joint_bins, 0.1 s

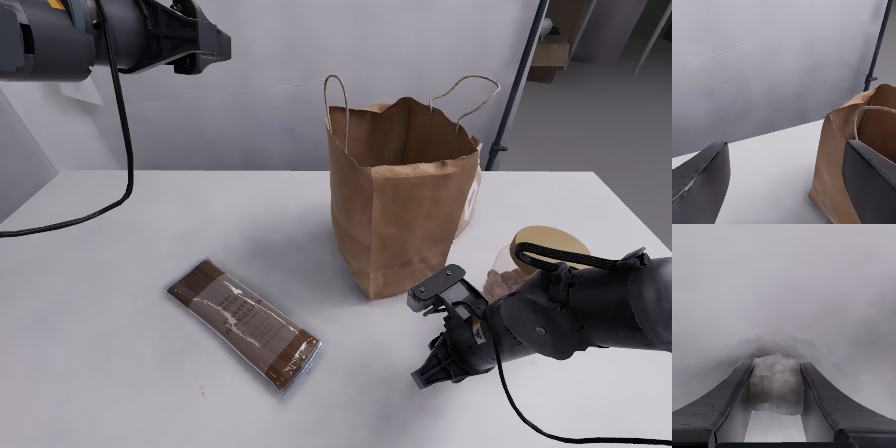R joints 51 93 -33 -2 19 6, 232 -140 25, 27 16 -95, 52 -86 0, 25. L joints -26 73 -75 5 27 -8, 373 157 394, 87 -34 -35, -36 -93 1, 61. Camera 10 0 479, 74 3 -67, 3 -100 -2

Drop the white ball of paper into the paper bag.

127 117 118 130 144 124 36 128 128 128 128 128 128 159
